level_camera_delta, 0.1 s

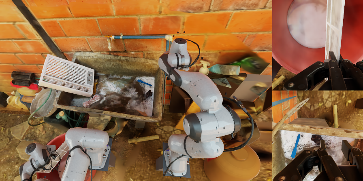R 265 901 659, 0 100 -1, -4 -1 -100, 38. L -673 1380 164, 0 100 0, -82 0 57, 7. Camera 1240, 2 86 51, 100 -2 0

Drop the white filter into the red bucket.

R500500500500500500501 L500500500500500500541
